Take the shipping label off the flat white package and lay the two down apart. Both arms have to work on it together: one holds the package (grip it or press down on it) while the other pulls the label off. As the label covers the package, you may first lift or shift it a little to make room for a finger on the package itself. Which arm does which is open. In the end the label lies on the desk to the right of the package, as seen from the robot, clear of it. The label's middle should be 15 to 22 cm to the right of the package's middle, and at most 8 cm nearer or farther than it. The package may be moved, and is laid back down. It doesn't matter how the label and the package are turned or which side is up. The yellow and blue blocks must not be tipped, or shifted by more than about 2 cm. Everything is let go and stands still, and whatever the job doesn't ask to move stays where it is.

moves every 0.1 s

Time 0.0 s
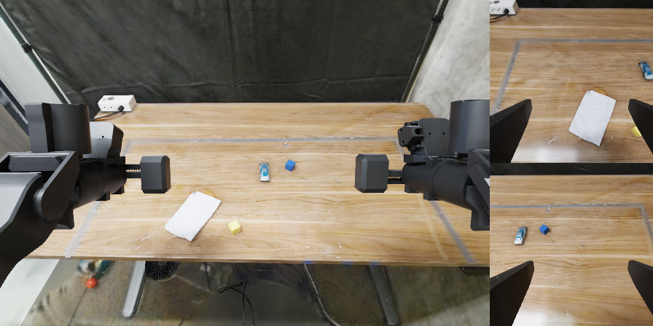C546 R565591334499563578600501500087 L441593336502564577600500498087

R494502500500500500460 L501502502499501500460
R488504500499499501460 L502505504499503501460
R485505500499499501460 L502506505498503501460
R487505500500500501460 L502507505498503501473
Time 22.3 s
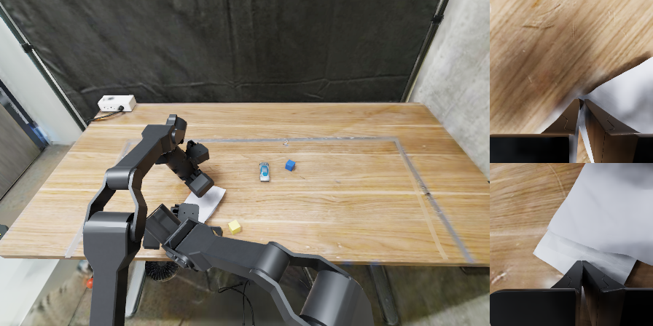C546 R452659338471574561595531507000 L459657378525595519566497425003

R498505500
R499505501
R500505501
R500506500
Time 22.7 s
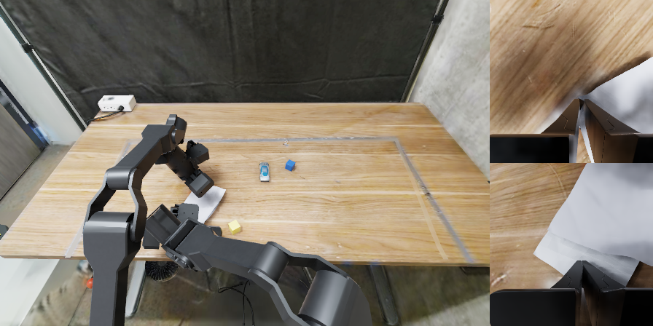C546 R451660339471573562595531507000 L459657378525595519566497425003

R500500500
R500500500
R501502501
R501502500
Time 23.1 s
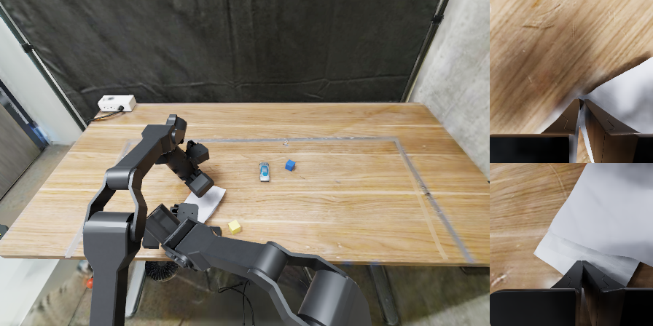C546 R451660339471573562595531507000 L459657378525595519566497425003

hold
R501504500 L501494501500496500498
R500503499 L503489501500493500498
R500502500 L505485502500492500498
L507487500500493500498
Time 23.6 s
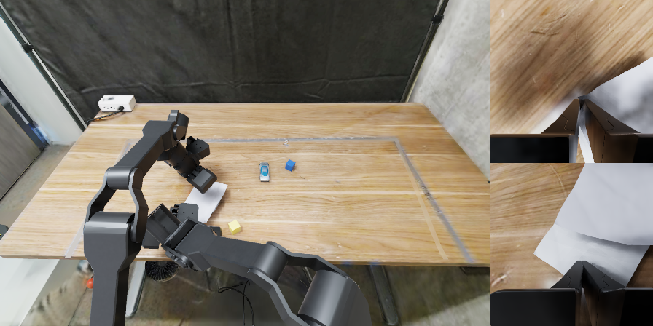C546 R451660339471573562595531507000 L460653379523595521572497431003

R501503500 L509489498500492500498
R500503499 L511490498500492500498
R500503499 L511490498500492500498
L508492499500494500498
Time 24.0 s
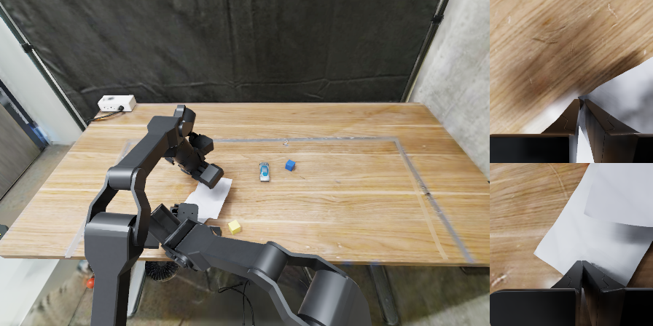C546 R451660339471573562595531507000 L463649378521595523578498438003

R501503500 L509494497500493500498
L512496496500493500498
R500502499 L514496495499492500498
L514496495499492500498
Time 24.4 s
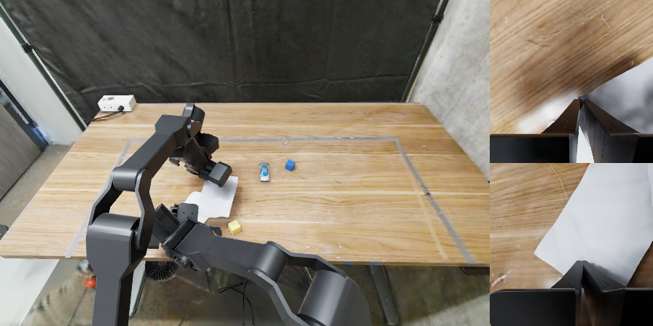C546 R451660339471573562595531507000 L468647376518595525585498447003

L510496497500493499498
L511499496500494500498
R501503500 L512499495500493500498
L515498493500492500498
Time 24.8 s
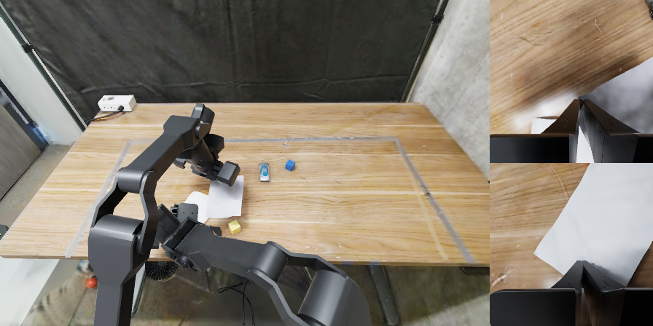C546 R451660339471573562595531507000 L472646374515595526589498455003

R501502500 L515499494500492500498
R500502499 L510500496500493500498
R500502499 L511500495500494500498
L513501494500493500498
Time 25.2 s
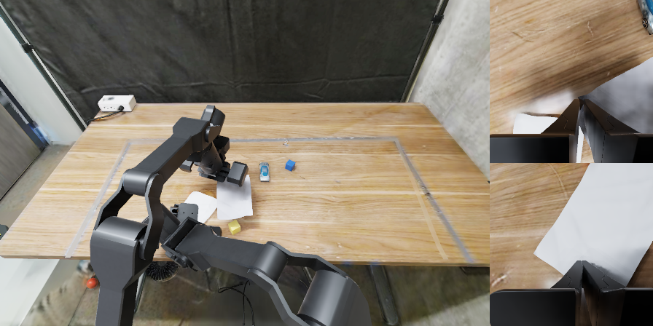C546 R451660339471573562595531507000 L477646372512595528593499464003

L514502494500492500498
R501502500 L514502494500492500498
R501502500 L510500495500493500498
R501502501 L510502494500493500498
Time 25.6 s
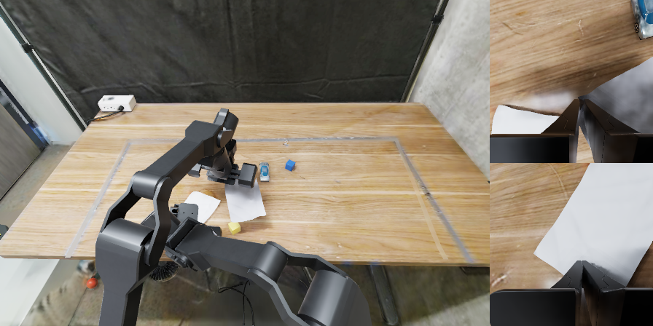C546 R451660339471573562595531507000 L482646370508595529597500474003

R501502500 L511504494500492500498
L513506493500492500498
R500502499 L514506493500492500498
R500503499 L510504495500494500498
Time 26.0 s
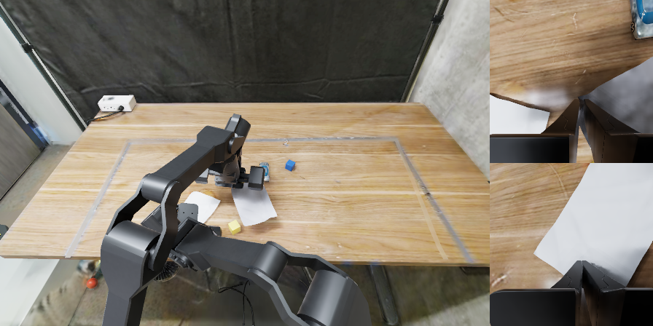C546 R451660339471573562595531507000 L486648367504595530599500484003

L508505496500494500498
L506509497500494500498
L505511497500494500498
L506510497500495500498
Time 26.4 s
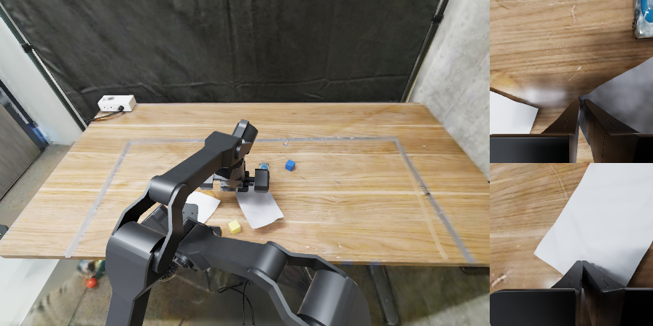C546 R451660339471573562595531507000 L488651366502595531600501492003

R501502501 L505509497500495500498
L503507497499496500498
L502507498
L501506500
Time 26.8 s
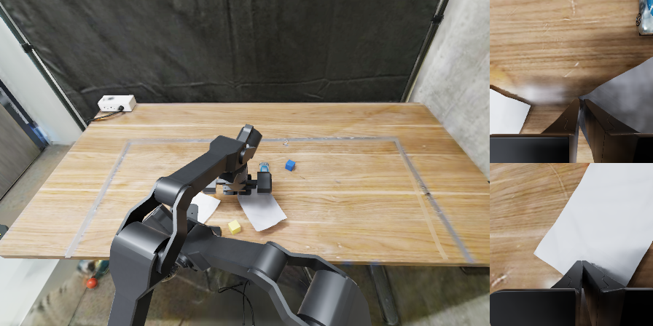C546 R451660339471573562595531507000 L490653365500595530600501496003

L501507500
L500508499
R501502500 L500507499
L501505500
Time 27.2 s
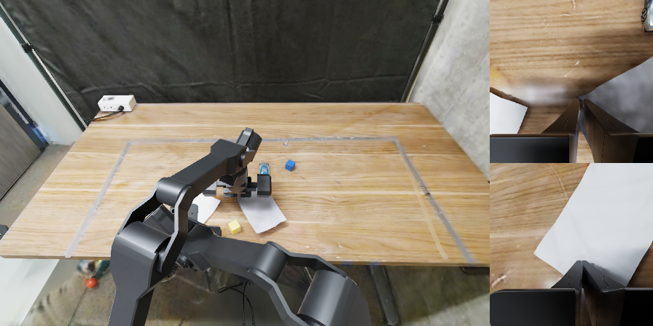C546 R451660339471573562595531507000 L490656365500595530600501496003

L501504500
L500505499
L501505499
R501502500 L501505500
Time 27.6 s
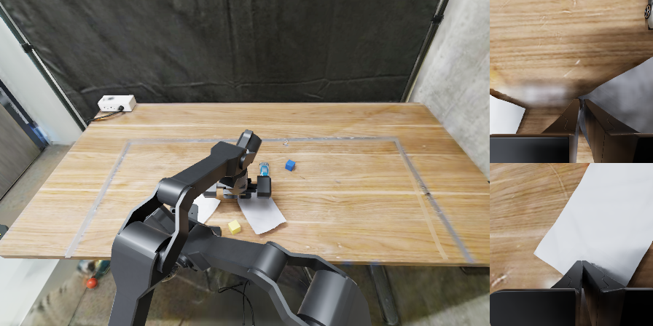C546 R451660339471573562595531507000 L489657365500595530600501496003

L500506499
R501502500 L499505500
L500505500
L501505500
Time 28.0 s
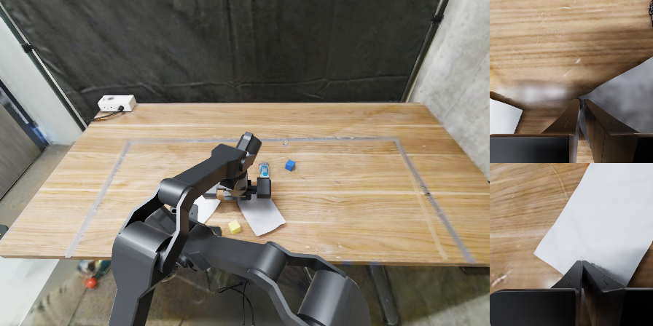C546 R451660339471573562595531507000 L489659365500595530600501496003

L501505500
L500503500
hold
hold
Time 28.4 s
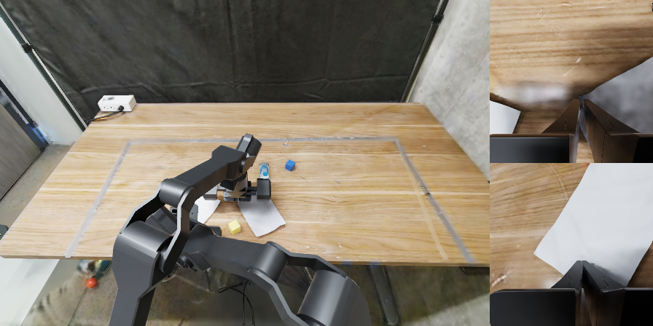C546 R451660339471573562595531507000 L489660365500595530600501496003

R501502500
hold
R501502500
R501502500
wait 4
L500500500501500500524
L500500499500500500524
R501502500 L500500500500500500520
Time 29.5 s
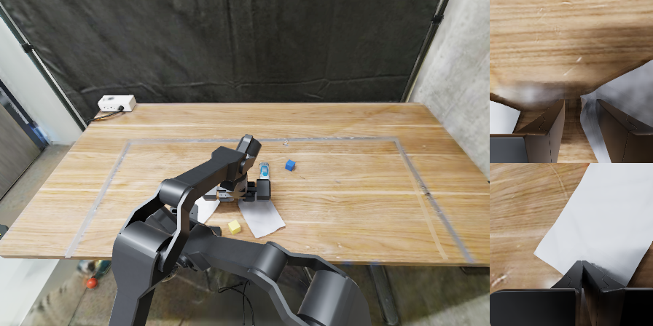C546 R451660339471573562595531507000 L489660365500595530600501496028

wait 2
R501502501
R502496499
R504490496
R504492498
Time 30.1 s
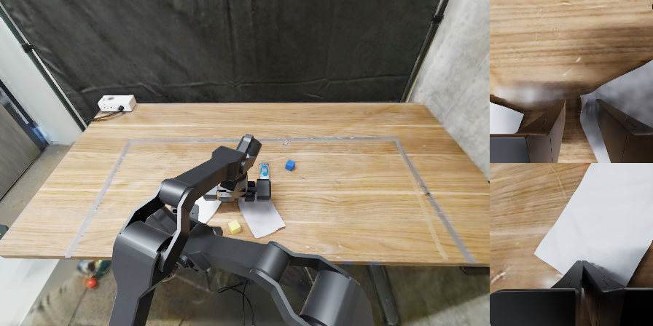C546 R452659338472574561595530507000 L489660365500595530600501496027

R507489494 L499491500
R512484490 L499485499
R512485490 L499482498
R510490493 L499484497
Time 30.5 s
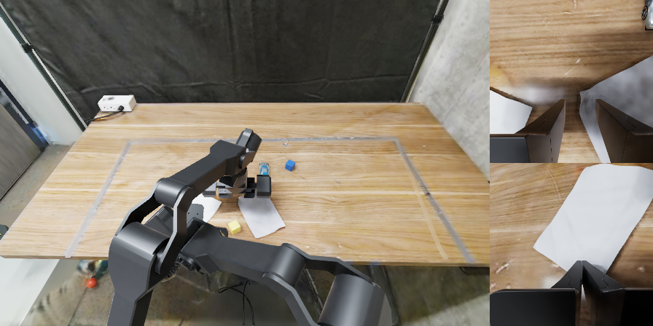C546 R456655334472574561595530508000 L489655364500595530600501496027

R508493494 L499486496
R507494495 L499487496
R506494496 L499488497
R506494496 L499489497
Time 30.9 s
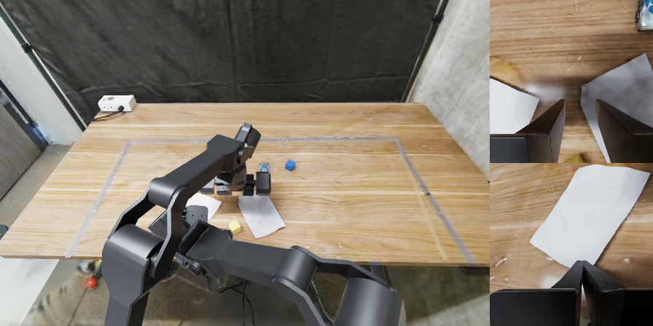C546 R459653332472574561595530508000 L489650363500595530600501496027

R505494497 L498491496
R505496496 L498493495
R504496497 L498495495
R504496497 L499494496
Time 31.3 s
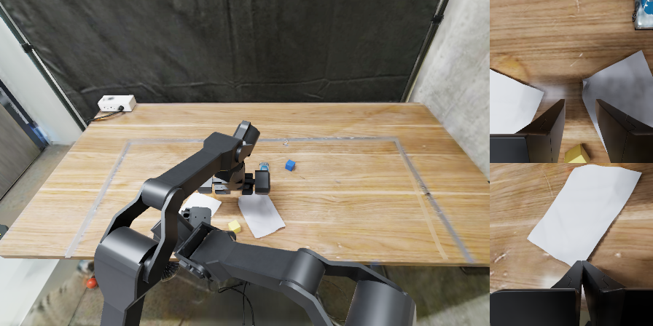C546 R461653330472574561595530508000 L488647361500595530600501496027

R503495497 L499495497
R502496498 L499495497
R502496498 L499495497
R503496499 L499496497
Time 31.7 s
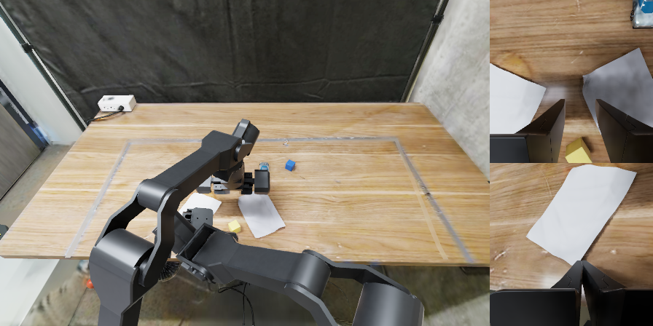C546 R462652329472574561595530508000 L487645360500595531600501496027

R503496498 L499496498
R502496500 L499498499
R501495500 L499498499
R501496499 L499498497
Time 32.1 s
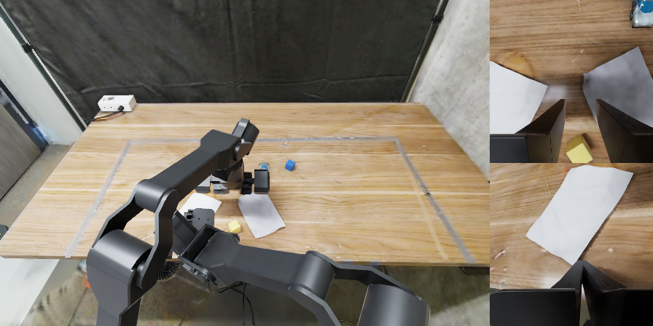C546 R463651329472574561595530508000 L487644359500595530600501496027

R503497498 L498496497
R503497498 L498497497
R503497498 L498496497
R502496499 L499497496
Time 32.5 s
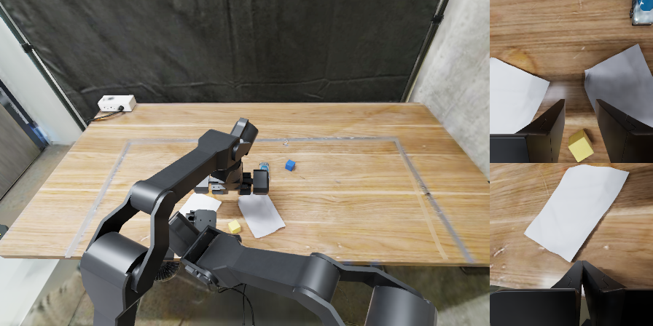C546 R464651328472574561595530508000 L487643358500595530600501496027

R502496499 L499496497
R502497500 L499498498
R501497501
R500497501
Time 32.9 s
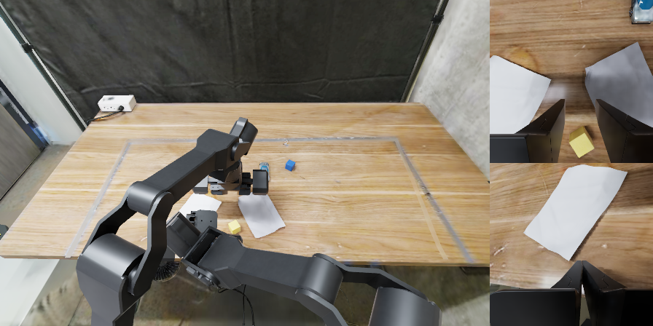C546 R465651327472574561595530508000 L486642357500595530600501496027

R499497501
R500498501
R499498500
R500498500
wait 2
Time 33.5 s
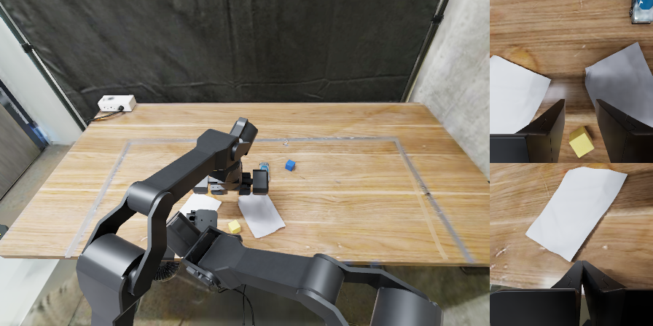C546 R465650327471574561595531508000 L486642357500595531600501496027

hold
hold
hold
hold
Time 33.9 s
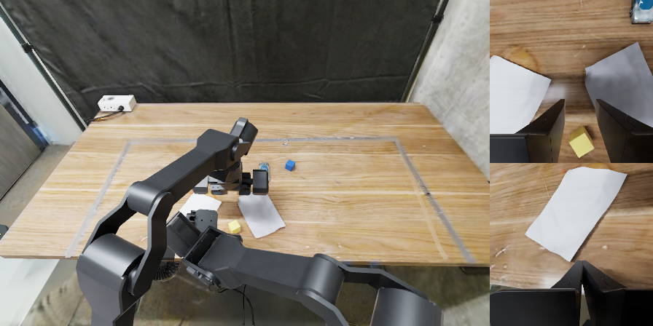C546 R465650327471574561595531508000 L486642357500595531600501496027

hold
hold
hold
hold
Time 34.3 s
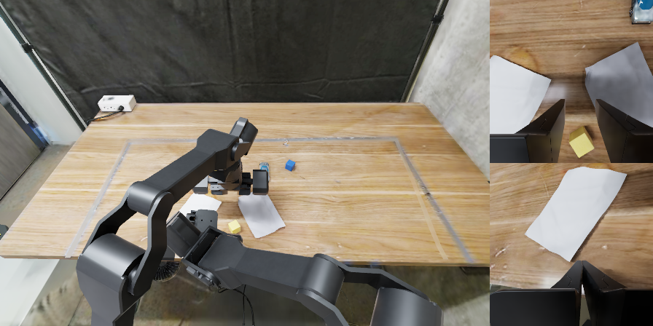C546 R465650327472574561595530508000 L486642357500595531600501496027

hold
hold
hold
hold
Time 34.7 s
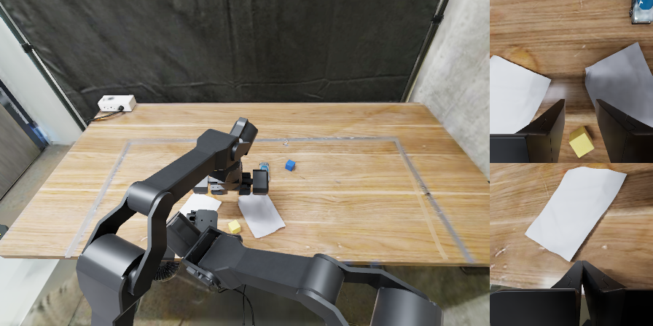C546 R465650327472574561595530507000 L486642357500595531600501496027

done
